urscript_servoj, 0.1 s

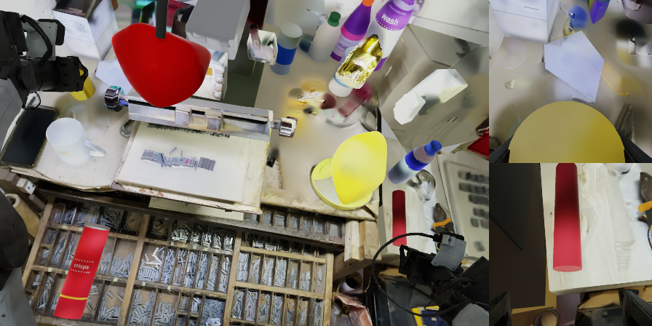R joints -28 125 64 13 -22 -22, 467 -412 -12, 73 4 -68, 4 -100 -1, 75. L joints 29 129 115 -29 17 5, 556 483 165, 74 8 -66, 22 -97 13, 57. Camera 143 50 732, 50 2 -87, 26 -96 13
servoj([-0.4932, 2.1764, 1.1131, 0.2336, -0.3904, -0.3818]) # right
rq_move(61) # right
servoj([0.5143, 2.2518, 2.0002, -0.5104, 0.2938, 0.0949]) # left
rq_move(108) # left

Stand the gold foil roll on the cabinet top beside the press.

servoj([-0.4773, 2.2573, 1.1589, 0.2418, -0.3642, -0.3826]) # right
servoj([0.5043, 2.3831, 2.1406, -0.5381, 0.2274, 0.1640]) # left
rq_move(135) # left
